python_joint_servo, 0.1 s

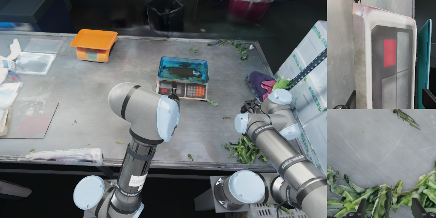R joints -93 -72 -141 -58 90 -39, 291 -449 89, 0 0 -100, 59 -80 0, 66. L joints -119 -130 -120 43 109 -100, 569 -63 90, 89 -12 -44, 44 -6 90, 88. Camera -104 41 935, 54 -4 -84, -4 -100 2
right.servo_j([-1.616, -1.251, -2.459, -1.006, 1.572, -0.684])
right.gripper.move(0.066)
left.servo_j([-2.077, -2.272, -2.102, 0.742, 1.901, -1.749])
left.gripper.move(0.088)

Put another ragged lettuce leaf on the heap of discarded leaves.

right.servo_j([-1.493, -1.392, -2.242, -1.091, 1.562, -0.724])
